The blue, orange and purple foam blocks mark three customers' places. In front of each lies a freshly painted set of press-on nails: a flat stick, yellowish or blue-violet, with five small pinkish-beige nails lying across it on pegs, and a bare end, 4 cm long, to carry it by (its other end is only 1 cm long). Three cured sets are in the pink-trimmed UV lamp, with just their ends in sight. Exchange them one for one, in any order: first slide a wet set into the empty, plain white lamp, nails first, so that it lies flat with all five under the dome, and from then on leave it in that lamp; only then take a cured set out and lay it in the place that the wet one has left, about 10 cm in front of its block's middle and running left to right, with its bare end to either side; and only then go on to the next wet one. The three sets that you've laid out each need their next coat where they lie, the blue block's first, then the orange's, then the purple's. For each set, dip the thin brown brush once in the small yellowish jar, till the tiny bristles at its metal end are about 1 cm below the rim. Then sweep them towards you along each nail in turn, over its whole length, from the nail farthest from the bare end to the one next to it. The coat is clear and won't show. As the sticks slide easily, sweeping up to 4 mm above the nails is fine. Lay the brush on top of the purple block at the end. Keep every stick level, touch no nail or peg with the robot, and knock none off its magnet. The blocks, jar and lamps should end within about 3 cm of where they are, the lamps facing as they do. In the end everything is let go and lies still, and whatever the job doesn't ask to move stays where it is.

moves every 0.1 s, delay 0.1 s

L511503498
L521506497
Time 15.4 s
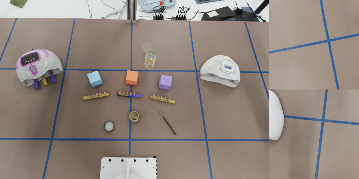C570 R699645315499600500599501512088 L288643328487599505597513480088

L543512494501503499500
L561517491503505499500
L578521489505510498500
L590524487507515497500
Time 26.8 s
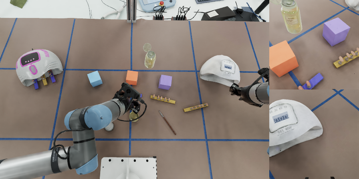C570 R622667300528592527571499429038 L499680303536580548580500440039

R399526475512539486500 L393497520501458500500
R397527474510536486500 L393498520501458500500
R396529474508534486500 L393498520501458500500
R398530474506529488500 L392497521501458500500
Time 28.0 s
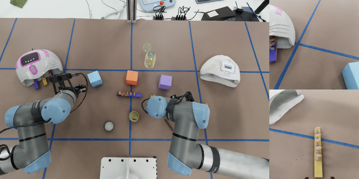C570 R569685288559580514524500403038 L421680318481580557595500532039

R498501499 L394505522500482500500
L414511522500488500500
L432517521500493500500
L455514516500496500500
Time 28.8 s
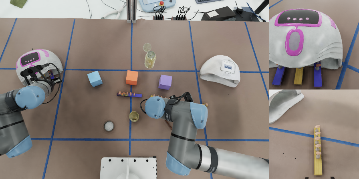C570 R568685288559580514524500403038 L392684326472580553589500546039

L498500501
hold
hold
hold
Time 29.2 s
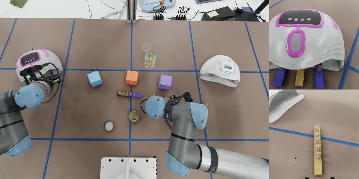C570 R569685288559580514524500403038 L391684327472580553589501547039

hold
R514515505
R528529509500499500500
R530535510
R529536510
R520526507
R513517505
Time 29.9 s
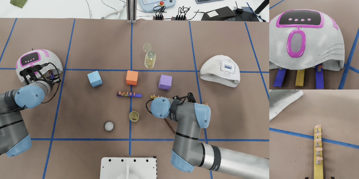C570 R575693290558580515525500403038 L391684327472580553589500547039

R507510503
R504505502
R502503501500500500462
R501501501500500500462
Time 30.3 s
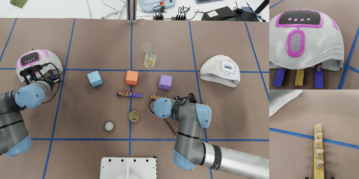C570 R577696291558580515525500403038 L391684327472580553589500546039

R500500501500500500462
hold
R500499500500500500477
R499499500500500500483
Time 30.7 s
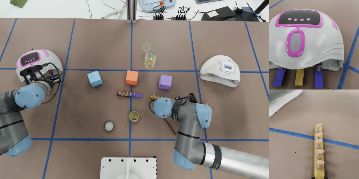C570 R577696291559580515525500403017 L391684327472580553589500546039

R501491499500500500483
R503482499500500500483
R514475498500495500490
R526470496500491500490
R542472494500480500490
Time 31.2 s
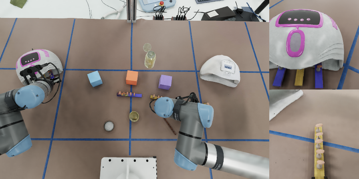C570 R579692291558580516526500404017 L391684327472580553589500546039

R555474492500470500490
R563479491500460500490
R568483490500453500490
R569486491500449500490
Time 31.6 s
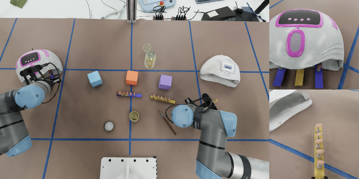C570 R593687289552580530550500414017 L391684327472580553589500546039

R569488491500446500490
R571490492500446500490
R572492493500446500490
R570496497501453500490
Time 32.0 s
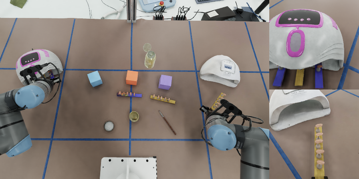C570 R610685287534580550583499444017 L391684327472580553589500546039

R567499501501460500490
R557505507501472500490
R545510511500482500490
R530509510500490500490
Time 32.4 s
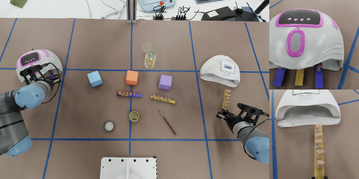C570 R624686288517580558596500472017 L391684327472580553589500546039

R519507508500495500490
R510504504
R506502502
R503501501
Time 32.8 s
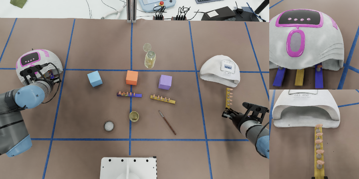C570 R629687290514580559597500476017 L391684327472580553589500546039

R502501500
hold
hold
hold
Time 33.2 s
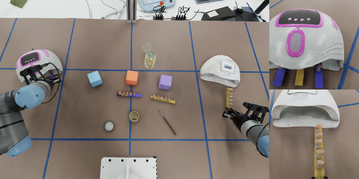C570 R629688290514580559597500476017 L391684327472580553589500546039

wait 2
R501507508
R503514516
R507517531
R508517544500499500490
R511513554
R512508560
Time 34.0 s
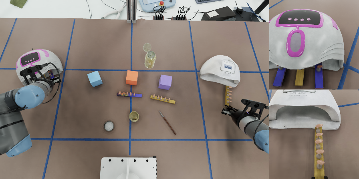C570 R632692297515580558597499477017 L391684327472580553589500546039

R512504564
R513502566
R512500565
R512499563
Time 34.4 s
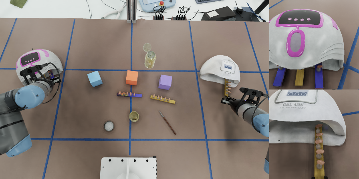C570 R635693312514580558597499477017 L391684327472580553589500546039

R510499554
R508500546
R506502535
R504504526
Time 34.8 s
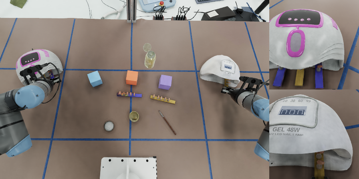C570 R638693324514580558597499477017 L391684327472580553589500546039

R502503517
R500502511
R499501507500500501514
R499500504500500501510
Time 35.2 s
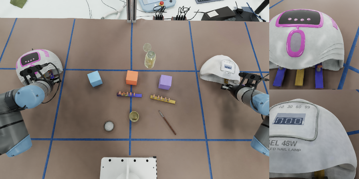C570 R639694328514580558597499477017 L391684327472580553589500546039

R498500503500500501510
R498500502500500500510
R498500501
hold
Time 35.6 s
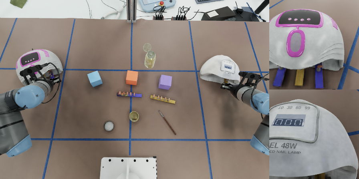C570 R639694329514580558597500477027 L391684327472580553589500546039

hold
hold
hold
R498492493 L493515511
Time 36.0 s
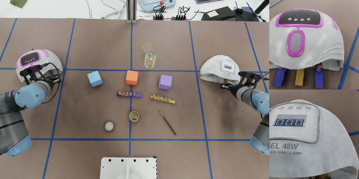C570 R639694329514580558597499477027 L391684327472580553589500546039

R496484485 L487531521
R483477477500496500500 L486537524
R471473472500492500500 L488537522
R452474468500479500511 L491527515
R436476467500467500511 L495517509
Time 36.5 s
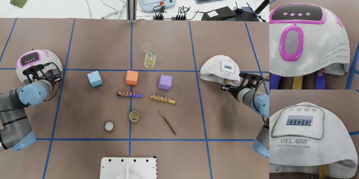C570 R633689323512580559598499481027 L388693332472580553589500546039

R427481467500455500511 L497510505
R423485468500447500511 L499505503
R422489469500441501500 L500503502500500500462
R423491470500438501500 L500502501500500500462
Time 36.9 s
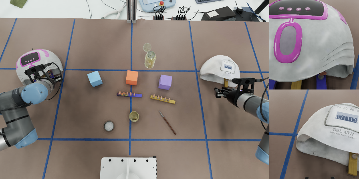C570 R616684316489580559598500519038 L387695333472580553589500546039

R424494471500436501500 L500501500500500500462
R425494472501436501500
R423495472501436501500 L500500500500500500471
R422496472501437501500 L500500500500500500484
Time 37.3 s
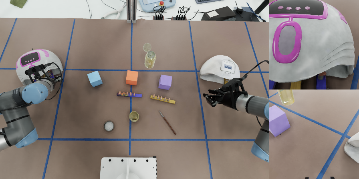C570 R597683309461580544575500566038 L387695333472580553589500546018

R419498472501442501500 L505496491500500500484
R416500472501447501500 L510492481500500500484
R426505477501460501500 L519490465
R436510482501473501500 L526489451
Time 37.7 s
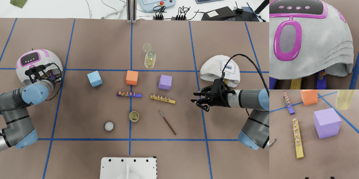C570 R577683303444580522537500593038 L389694331472580553589500546018

R456509489501484500500 L529490445500501500490
R472508492500491500500 L530490443500502500490
R485505496500496500500 L528490450500514500490
R493503497 L525489457500525500490
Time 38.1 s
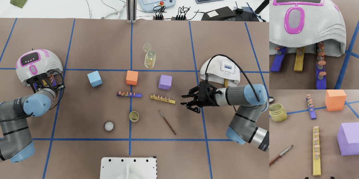C570 R567685301441580515524500597038 L396692318473580553589500545018

R497502498 L523489464500540500490
R499502499 L522489468500551500490
L522490472500559500490
L521491474500563500490
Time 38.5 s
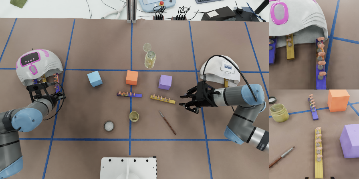C570 R566685300441580514523500597038 L401690310492580559599500513018

L521492476501565500490
L520493477501567500490
L520493479501567499490
L521494481501568499490
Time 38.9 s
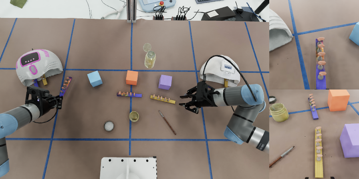C570 R566686300441580514523500597038 L407689304524581554591500459018

L523494484501568499490
L525494487501568499490
L528493494501568499490
L529492500501567499490
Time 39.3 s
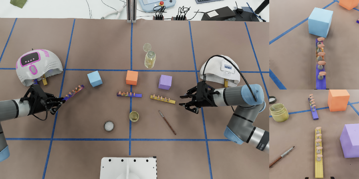C570 R566686300441580514523500597038 L412688301549581532555499417018

L529492507501560499490
L528491514501553499490
L535490521501537499490
L543489527501524499490
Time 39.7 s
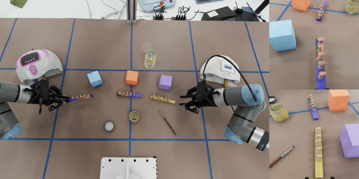C570 R566686300441580514523500597038 L420686302559581505510500400017

L546495524500513499490
L547500520500506499490
L537513513500503500490
L527523508
